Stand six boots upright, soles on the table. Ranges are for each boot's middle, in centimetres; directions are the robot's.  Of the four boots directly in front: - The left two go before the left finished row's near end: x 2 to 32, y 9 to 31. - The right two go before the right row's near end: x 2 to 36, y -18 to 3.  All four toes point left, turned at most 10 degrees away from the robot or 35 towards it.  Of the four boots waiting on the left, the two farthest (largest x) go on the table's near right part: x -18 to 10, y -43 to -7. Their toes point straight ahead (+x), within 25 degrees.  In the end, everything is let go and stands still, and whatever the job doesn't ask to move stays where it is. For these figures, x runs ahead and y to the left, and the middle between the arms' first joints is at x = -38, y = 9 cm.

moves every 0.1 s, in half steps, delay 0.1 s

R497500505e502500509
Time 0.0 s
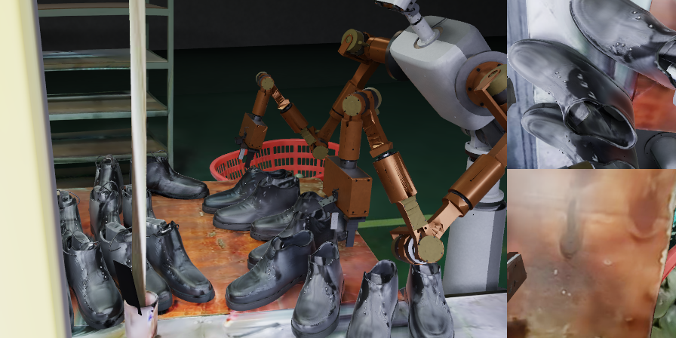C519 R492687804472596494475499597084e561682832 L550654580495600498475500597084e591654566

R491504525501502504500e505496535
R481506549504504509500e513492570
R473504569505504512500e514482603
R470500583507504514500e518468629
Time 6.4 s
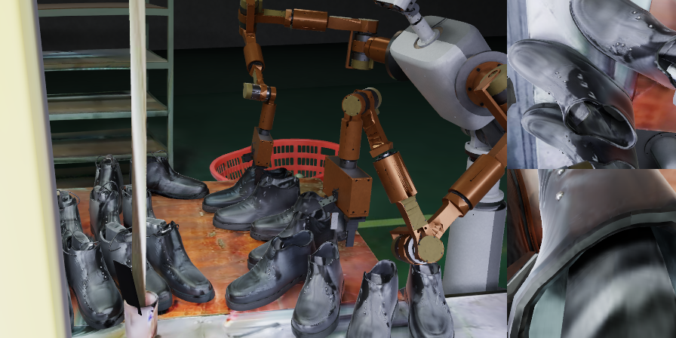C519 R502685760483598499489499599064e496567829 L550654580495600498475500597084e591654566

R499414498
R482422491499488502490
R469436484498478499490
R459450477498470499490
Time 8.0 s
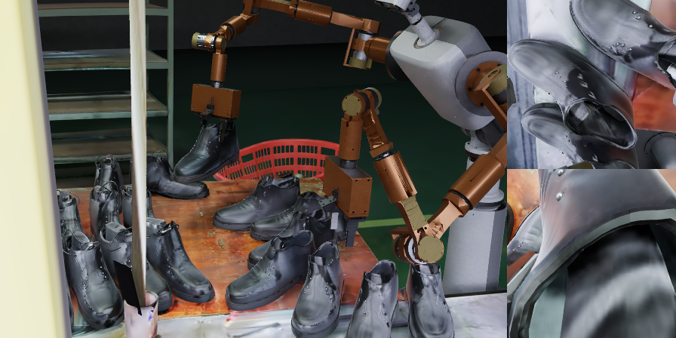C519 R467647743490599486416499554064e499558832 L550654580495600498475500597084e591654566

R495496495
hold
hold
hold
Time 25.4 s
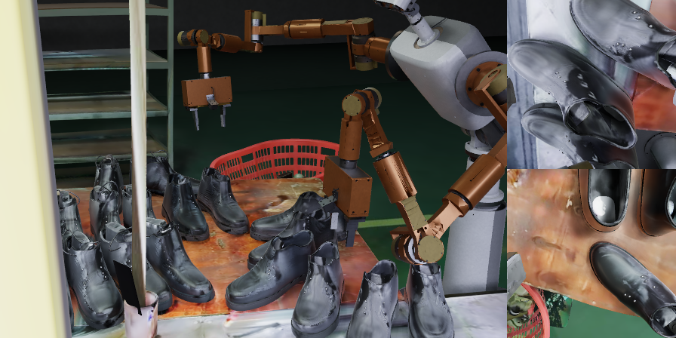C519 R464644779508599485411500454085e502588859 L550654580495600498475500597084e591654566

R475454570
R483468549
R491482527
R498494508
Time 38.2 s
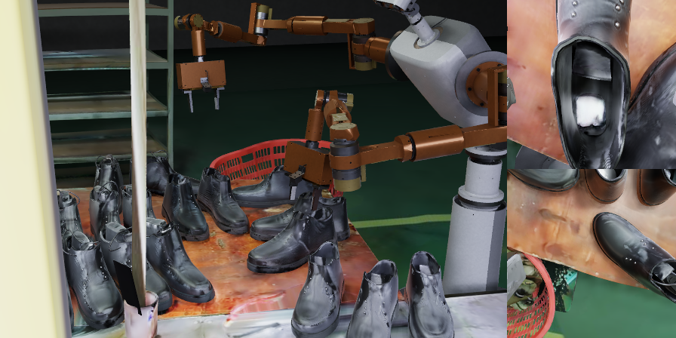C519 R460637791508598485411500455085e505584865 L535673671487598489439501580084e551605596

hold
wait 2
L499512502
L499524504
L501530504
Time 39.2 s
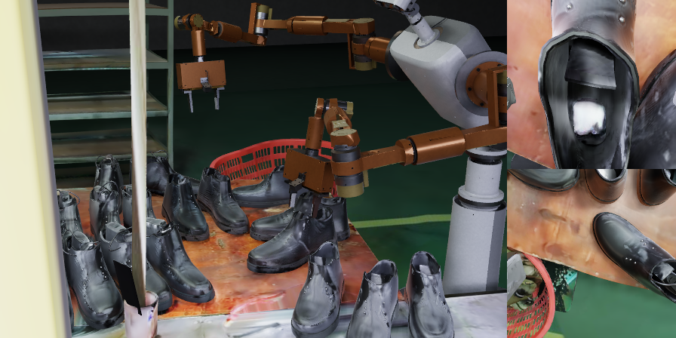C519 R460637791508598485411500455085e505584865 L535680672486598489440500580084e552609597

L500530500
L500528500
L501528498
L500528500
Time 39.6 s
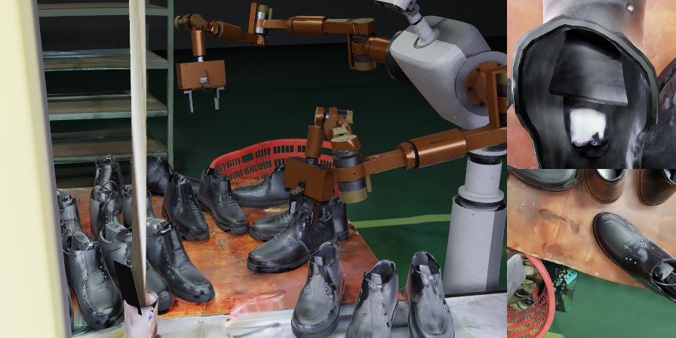C519 R460637791508598485411500455085e505584865 L535686673486598489439500580084e553612597

L502520501
L500510500498500499460
L500502500500500500460
L500500500500500500460
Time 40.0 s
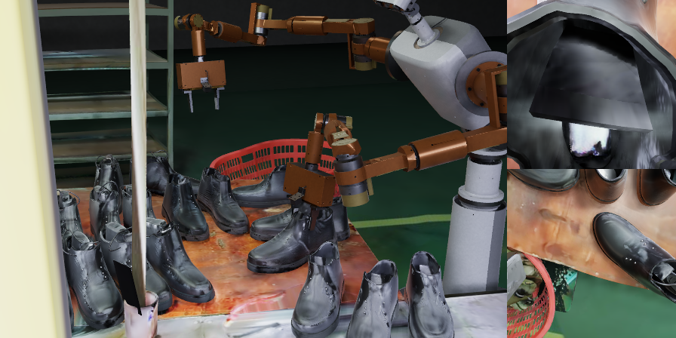C519 R460637791508598485411500455085e505584865 L535688672487598488439501579064e553614597

L500500500500500500460
L500500500500500500460
L500500500500500500460
L499478502
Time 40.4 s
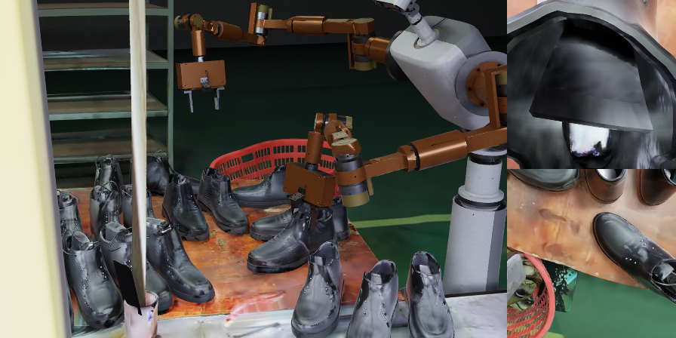C519 R460637791508598485411500455085e505584865 L535688672487598488439501579064e553613597

L500456500
L500430500
L498414499
L476412489500490500490
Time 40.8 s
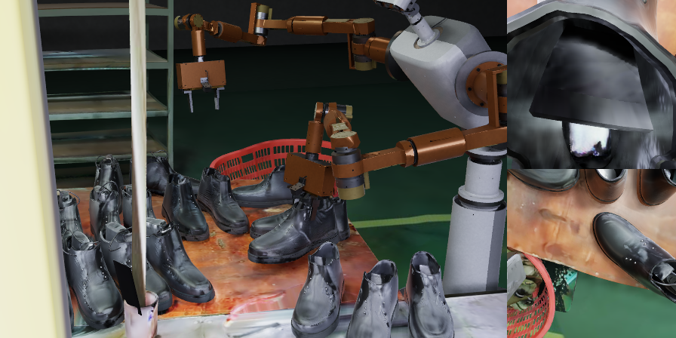C519 R460637791508598485411500455085e505584865 L535676672487599489439501579064e552607597

L457416482500478500490
L435426472499468502490
L422438465499464502490
L432452467499468502490
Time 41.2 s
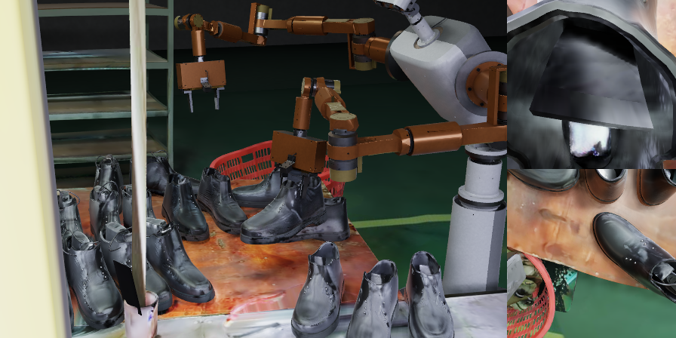C519 R460637791508598485411500455085e505584865 L523661667490598486424501565064e550598596

L447460475500472500490
L473478487500486500490
L493492496
hold
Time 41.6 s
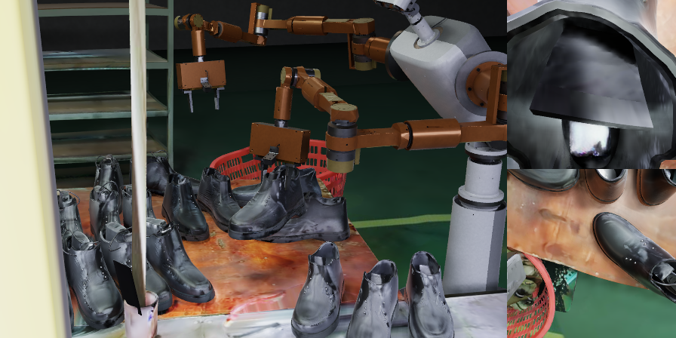C519 R460637791508598485411500455085e505584865 L516656664491598485417501555064e550594596

hold
hold
L496506499501496498490e499500504
L486526498500484494490e497500512
L474548495498470491490e496500524
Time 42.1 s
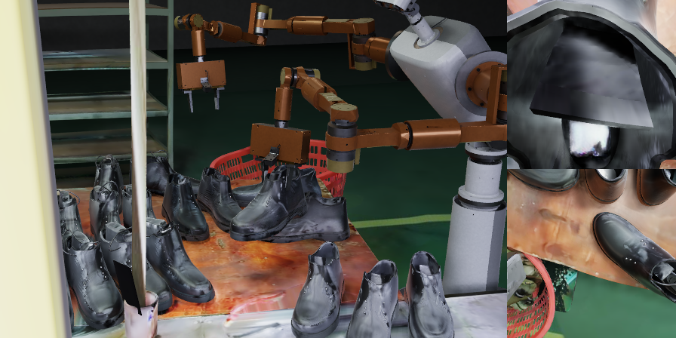C519 R460637791508598485411500455085e505584865 L515658664494599484414503551064e549594598

L461562490497458489490e493500533
L449572482497446489490e493500542
L438574475496440493490e494500546
L430566467496438499490e494500546
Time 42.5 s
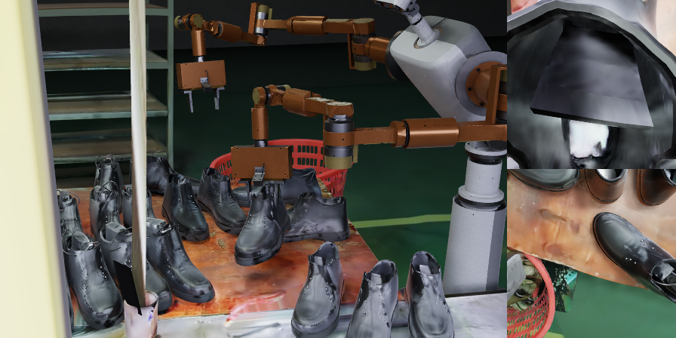C519 R460637791508598485411500455085e505584865 L505674660508598482402510515064e548594605

L422556459497438505490e496502545
L420542458496442509490e497502543
L428528460497450512490e498502539
L442516468499462512490e499502527
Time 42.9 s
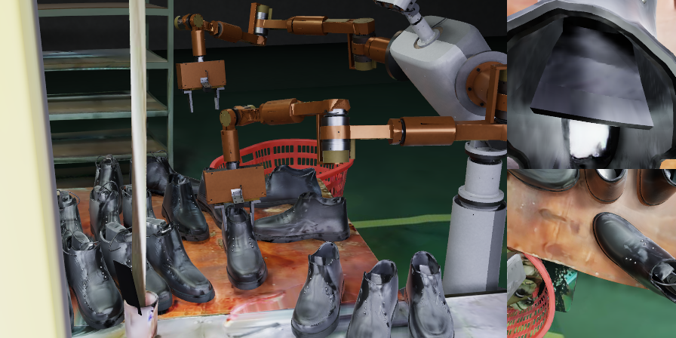C519 R460637791508598485411500455085e505584865 L488683651509598484404504473064e548594613

L464506478498478508490e500500516
L487502494499494502490e500500508
hold
hold
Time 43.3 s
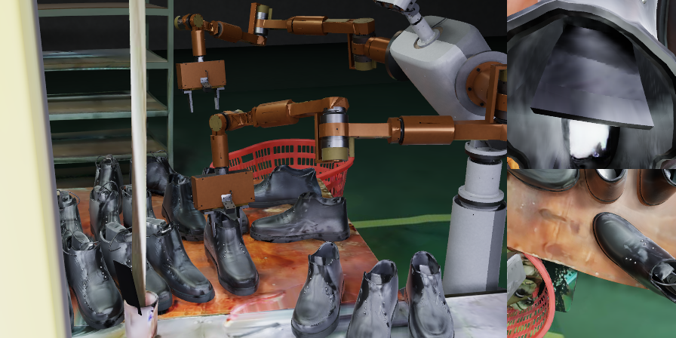C519 R460637791508598485411500455085e505584865 L484684649507598484407501463064e547595616

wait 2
L502512501
L502524499
L502530499
L500520500
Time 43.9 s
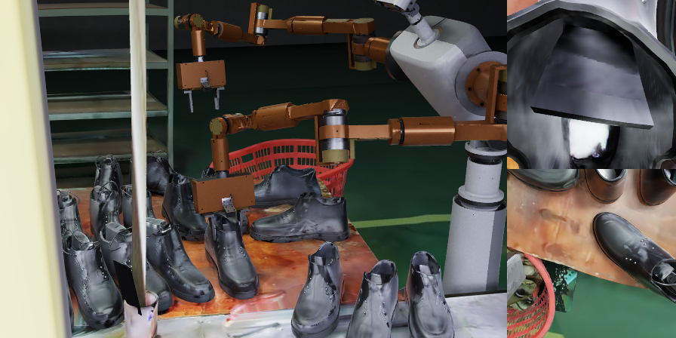C519 R460637791508598485411500455085e505584865 L484688649507598484407501463064e548596616

L500506500499500502520
L500502500499500502520
L500500500500500500514
hold
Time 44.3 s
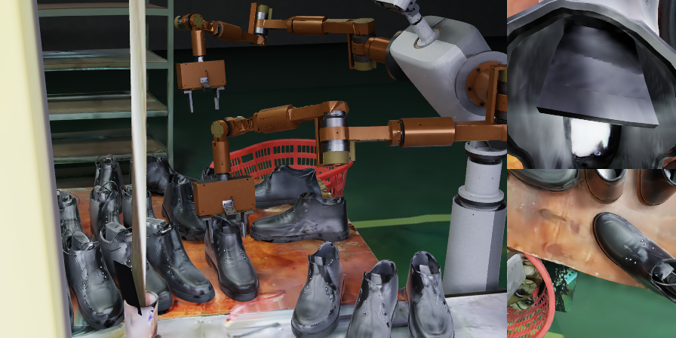C519 R460637791508598485411500455085e505584865 L484688649507598483407500464083e548597616

hold
hold
L500476500
L500452500
L498432499
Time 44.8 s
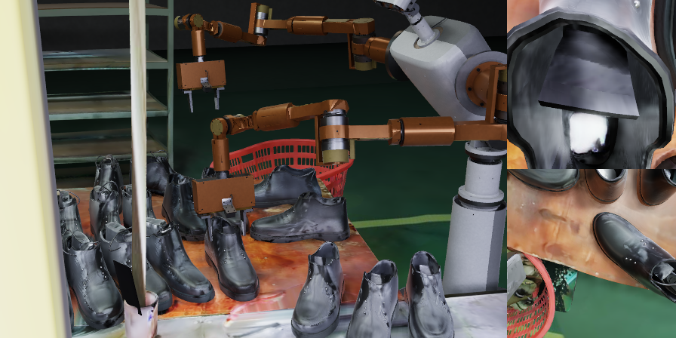C519 R460637791508598485411500455085e505584865 L484683649506598483407500464083e547594616

L498422499
L506434508500506500500
L513446514500512500500
L508470508500508500500
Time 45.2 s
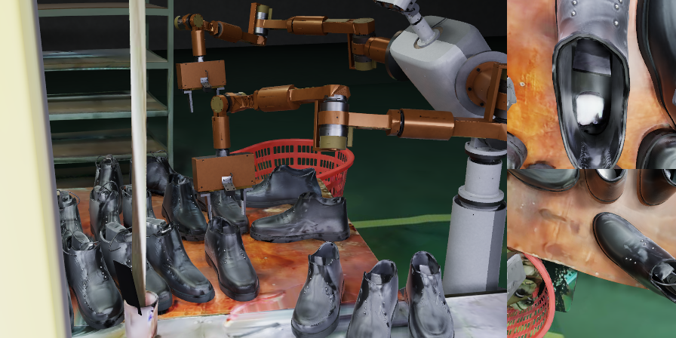C519 R460637791508598485411500455085e505584865 L485670650506598483405500468083e547586614

L501490502
hold
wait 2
L504502509500508500500e499498502
L515504535500528500500e500496506
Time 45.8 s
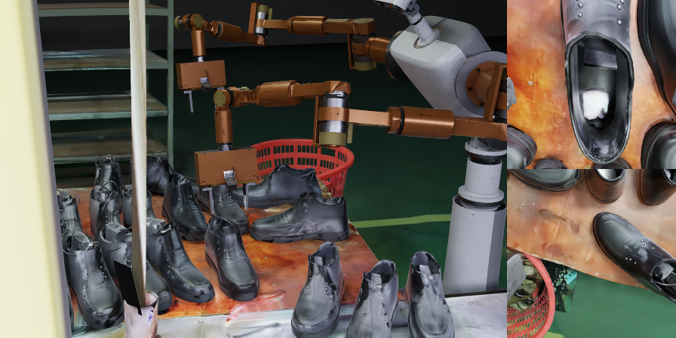C519 R460637791508598485411500455085e505584865 L486669651505598483405500470083e547584613

L532506568500554500500e499492512
L551508596500576500500e499488518
L572510618500594500500e500486523
L594508628500608500500e501484527
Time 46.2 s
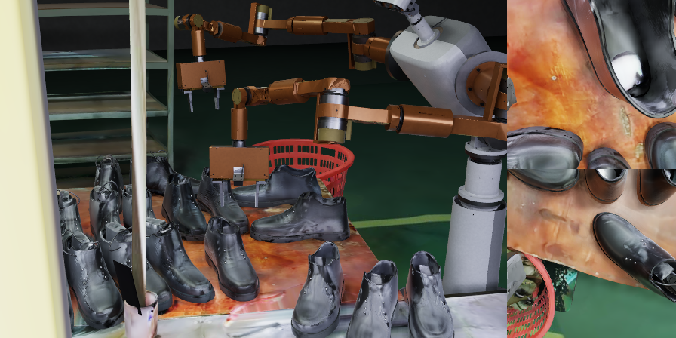C519 R460637791508598485411500455085e505584865 L496671669497598482403501524083e547582616

L613508629500614500500e501484529
L627506623500614500500e502484530
L637504609500612500500e502484530
L636502588500602500500e502484525
